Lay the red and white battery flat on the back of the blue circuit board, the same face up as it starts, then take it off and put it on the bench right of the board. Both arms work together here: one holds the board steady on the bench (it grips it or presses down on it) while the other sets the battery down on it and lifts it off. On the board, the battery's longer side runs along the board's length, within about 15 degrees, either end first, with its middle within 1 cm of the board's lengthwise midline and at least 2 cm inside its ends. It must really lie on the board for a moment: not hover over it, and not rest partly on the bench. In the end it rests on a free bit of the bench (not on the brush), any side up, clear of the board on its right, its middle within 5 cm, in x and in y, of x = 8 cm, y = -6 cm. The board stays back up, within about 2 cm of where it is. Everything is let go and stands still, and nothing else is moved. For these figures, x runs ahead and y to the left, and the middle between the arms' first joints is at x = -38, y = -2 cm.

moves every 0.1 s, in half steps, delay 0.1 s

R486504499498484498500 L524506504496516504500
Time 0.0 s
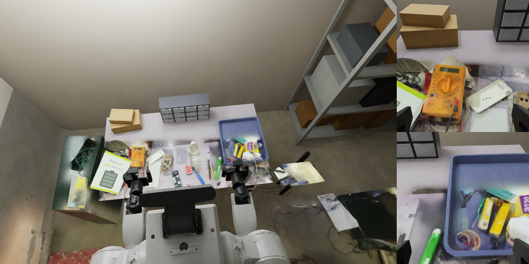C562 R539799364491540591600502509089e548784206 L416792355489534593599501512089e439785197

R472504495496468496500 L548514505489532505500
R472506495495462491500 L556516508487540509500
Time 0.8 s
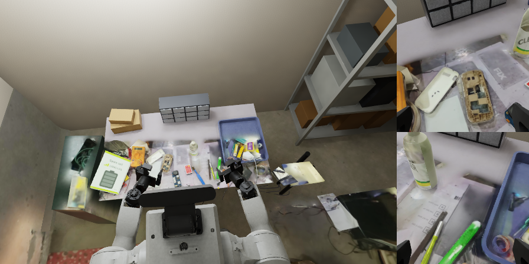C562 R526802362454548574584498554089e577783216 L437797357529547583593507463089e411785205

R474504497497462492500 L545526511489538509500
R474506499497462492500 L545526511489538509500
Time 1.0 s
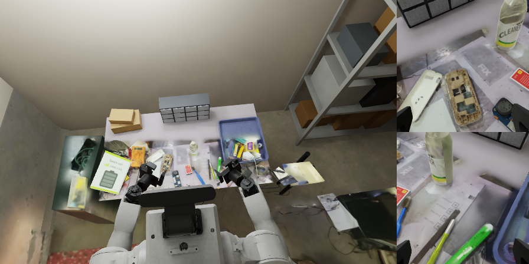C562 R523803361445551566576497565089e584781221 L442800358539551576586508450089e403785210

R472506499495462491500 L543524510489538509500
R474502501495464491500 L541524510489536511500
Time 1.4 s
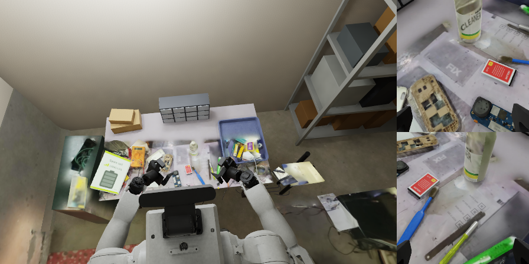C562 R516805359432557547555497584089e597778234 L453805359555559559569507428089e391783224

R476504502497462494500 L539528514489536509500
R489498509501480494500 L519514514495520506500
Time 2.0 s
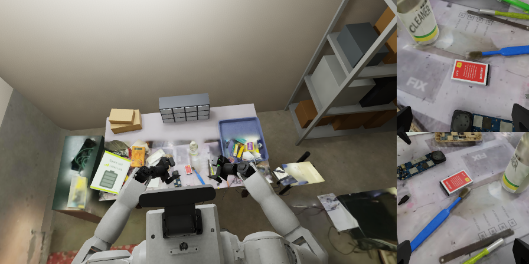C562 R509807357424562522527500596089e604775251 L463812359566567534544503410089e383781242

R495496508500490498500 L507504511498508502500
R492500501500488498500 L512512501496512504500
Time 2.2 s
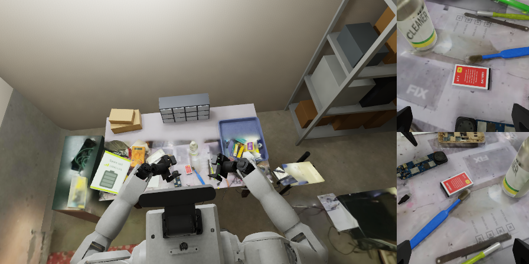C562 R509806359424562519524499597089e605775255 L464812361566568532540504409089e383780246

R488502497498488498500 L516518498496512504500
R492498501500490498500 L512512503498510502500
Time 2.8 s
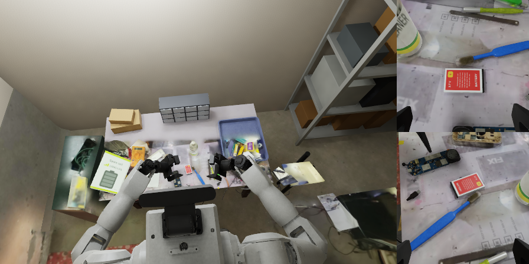C562 R506807358424564509512500599089e606774261 L468815361568570521529501404089e382779253

L502504500
L502504496
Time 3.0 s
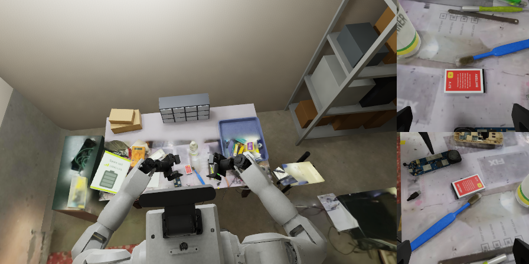C562 R506807358424565509511500599089e606774262 L468815362568571520528501404089e382779254

L502504496
L502504496
L502504496
L502504496
L502504498
L500502498
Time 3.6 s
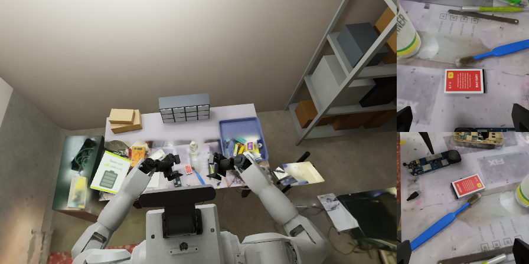C562 R506807358424565509511500599089e606774262 L468815362568571520528501404089e382779254

hold
hold
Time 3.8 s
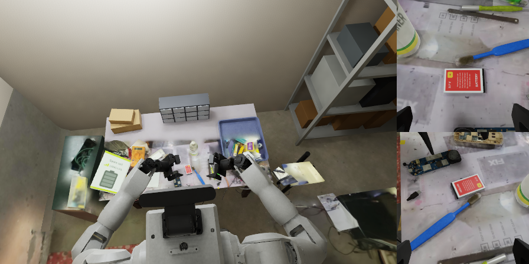C562 R506807358424565509511500599089e606773262 L468816362567571520528501404089e382779254

hold
L520522504500500500486
L535540508500500500486
L546546507500500500493
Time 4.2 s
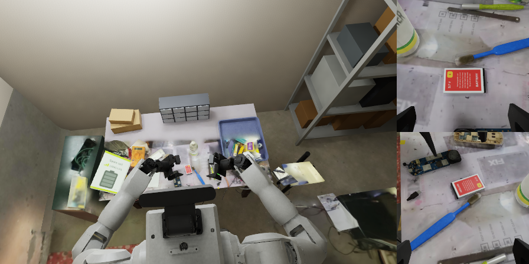C562 R506807358424565509511500599089e606773262 L469818362567571520528501404078e383780254

L534522503
L519514508
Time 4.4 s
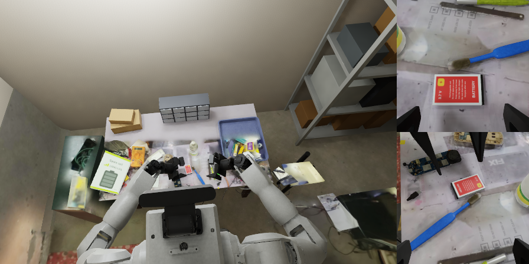C562 R506807358424565509511500599089e606773262 L474823361567572519527499404074e387782255

L515516512
L511524509
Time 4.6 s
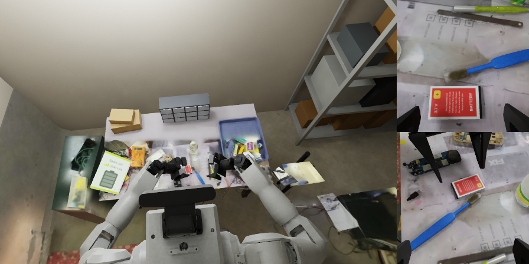C562 R506807358424565509511500599089e606773262 L476824362568571519527500404074e389783256

L514522503
L518514504
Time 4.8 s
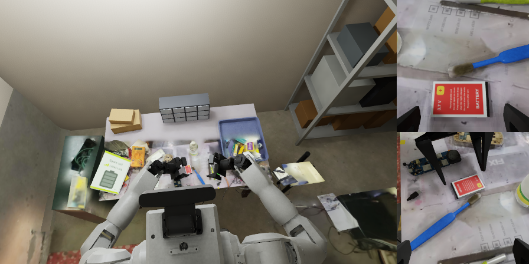C562 R506807358424565509511500599089e606773262 L476827363567572519528500404074e390783256

L514510505
L505504507
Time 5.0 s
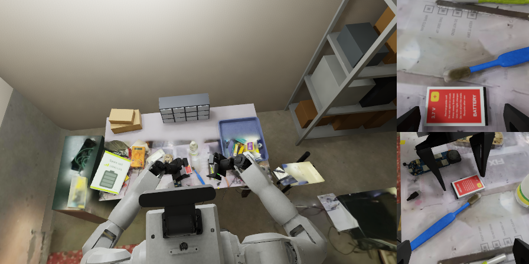C562 R506807358424565509511500599089e606773262 L478829362567571519528500404074e391784256

L504506504
L504510504
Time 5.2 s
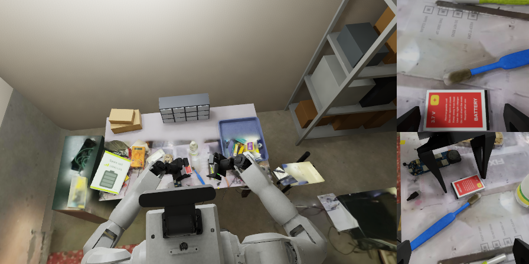C562 R506807358424565509511500599089e606773262 L478829363567571519528500404074e392784256

L506514505
L506510503
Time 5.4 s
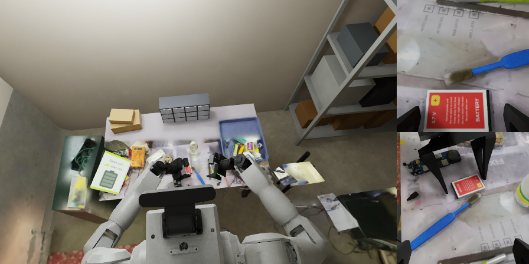C562 R506807358424565509511500599089e606773262 L478830363568571520528500404074e392784256

L504508500500498500471
L502506498500500500471
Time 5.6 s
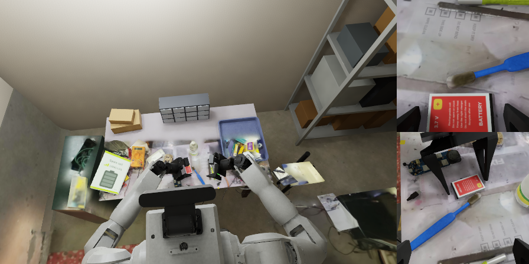C562 R506807358424565509511500599089e606773262 L479830364568571521528501404068e392784257

L500504496498500500483
L501504494498500500489
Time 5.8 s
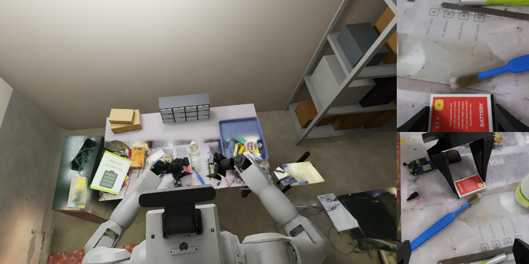C562 R506807358424565509511500599089e606773262 L479830365568570521528502404056e393784257

L501504494498500500489
L500504496498500500489
L500504496
L500504496
L500504496
L500504496
L500504498
L500504498
L500502498
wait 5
R481506504500494500460 L500486498
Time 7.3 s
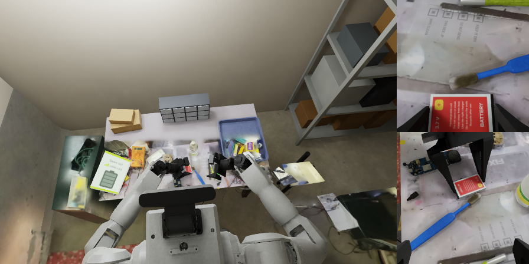C562 R506807358424565509511500599089e606774262 L479830365568570521528502404056e393784257

R463512508500490498460 L500472498
R444514514500486496460 L488460485
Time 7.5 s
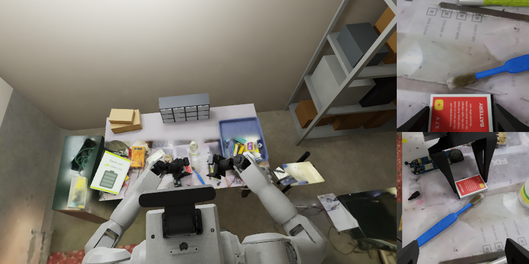C562 R504808358425565506508500600066e605774264 L479830363568571520528500404056e393784256

R431510521502486498460 L476452475
R450504517502490500461 L474462483
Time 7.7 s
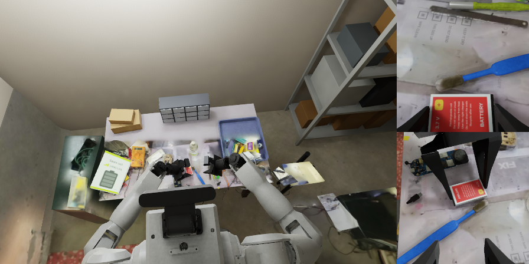C562 R499811358426567502503500600032e602775268 L479827360568571518527499404056e391784255

R450506515502490500477 L464476476
R440516512500486498500 L459480466506502501490
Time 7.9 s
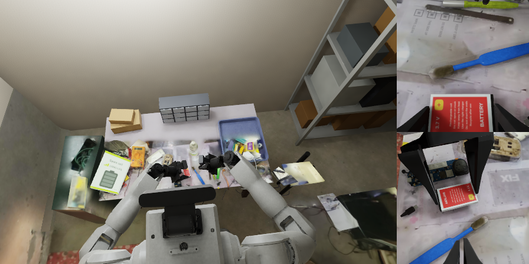C562 R494811359425567500499500600002e598777272 L476825357568571519528499404056e388783251

R440518512500486496500 L466476460
R431508511502486498500 L463488466
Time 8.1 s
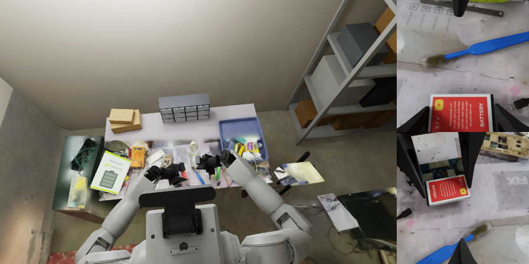C562 R489815360427568495494501600000e595778276 L473824352568571518527499404056e385781247

R433510509502486498500 L467488472
R436514512500486498500 L472488477
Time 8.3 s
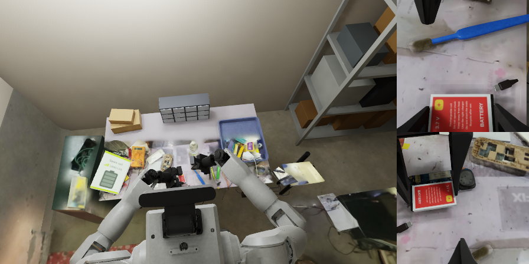C562 R483816360428569492489500599000e590779280 L470825348567572517527498404056e381780243

R457506506500490500500 L483488488
R465504506502494500500 L488488501
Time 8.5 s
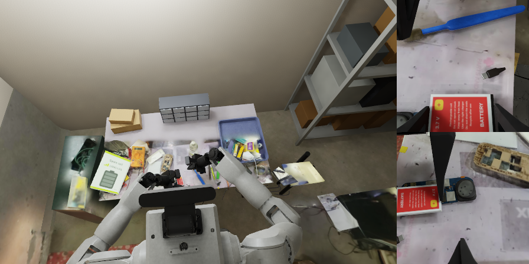C562 R477818360429570488484500599000e586780283 L467825344567572517526498404056e379779240

R469506505500494498500 L491484509506500499490
R470510501500492498500 L493484511506500499490
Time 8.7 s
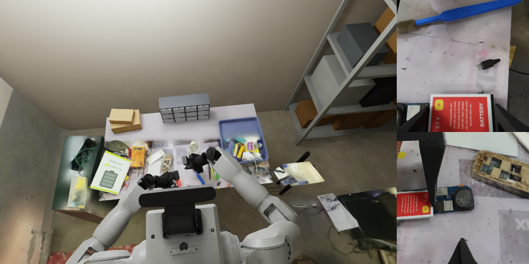C562 R475818361430570488482500598000e584781285 L466826343567572517526498404056e378778239

R468502501500494500500 L495484512508500499490
R474502501500496500500 L495486510508500499490
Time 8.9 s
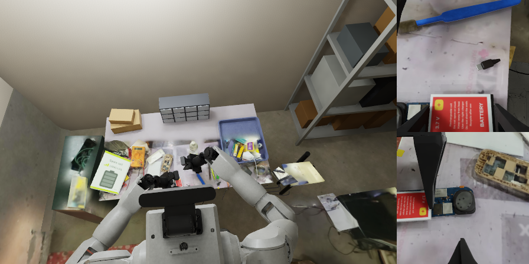C562 R472820360431571486480500598000e582781287 L466826343567572517526498404056e378778238

R480504502500496500500 L495484512506500499490
R482504500 L495484514506498499490
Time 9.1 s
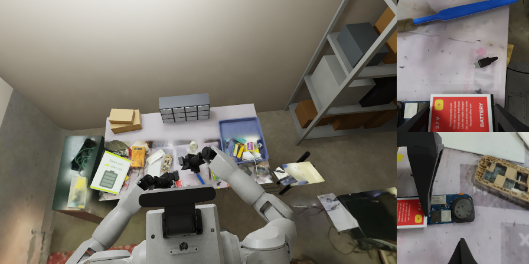C562 R470820360431571485479500598000e580781288 L466827342567572517526498403056e378778238

R482502500500496500500 L495484514508498499490
R480502500500496498500 L497484512506500499490
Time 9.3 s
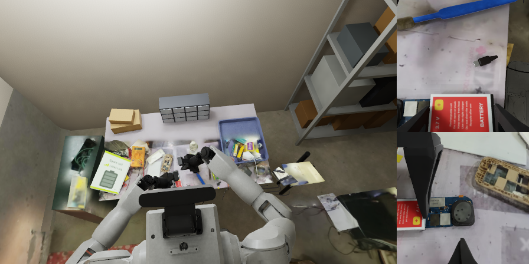C562 R469821360431571484478500597000e579781289 L465827342567572517526498404056e378778237

R484502500 L497484510506500499490
R490498503 L496482516506500499490
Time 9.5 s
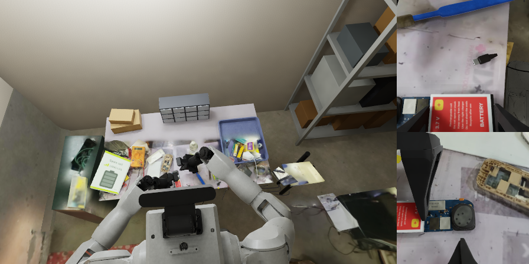C562 R468821360432571483476500597000e578781289 L465827341567572517527498404056e378777237

R496498502 L498482516506500499490
L500482516506500499490
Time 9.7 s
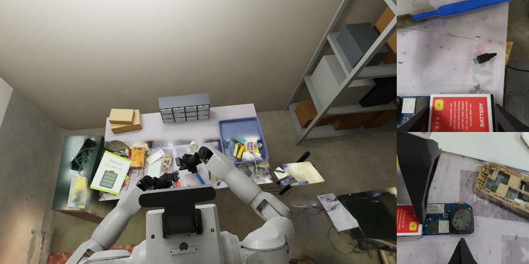C562 R466821360432571483476500597000e577781290 L465827341567572517527498404056e377777237

L500482516506500499490
L499486512
L499490510
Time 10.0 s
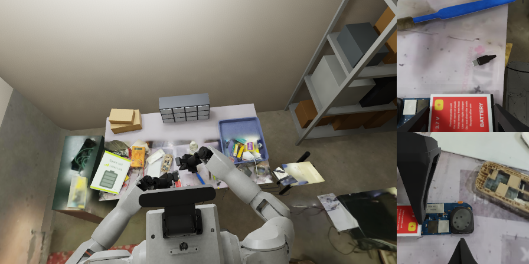C562 R467821360432571483476500597000e577781290 L465826341568572517526498404056e377777237

L497494508
L500498504
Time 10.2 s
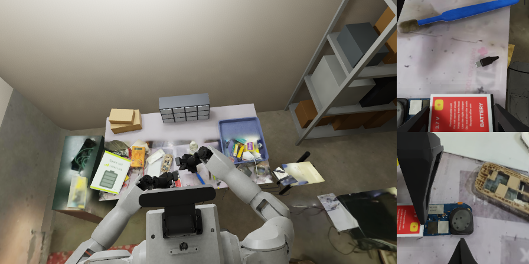C562 R466821360432571483476500597000e577781290 L465825342568571518526500404056e377777237

hold
hold
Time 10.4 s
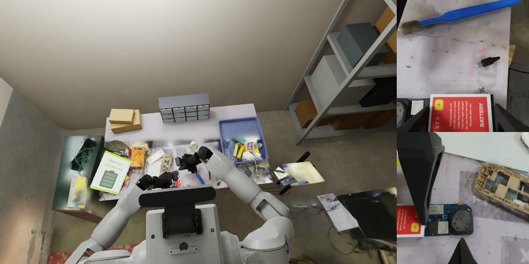C562 R466821360432571483476500597000e577781290 L465825343568571518526500404056e377777237

hold
R480512496 L500502502
R466522495 L498504504
R459524490500498502500 L498504504
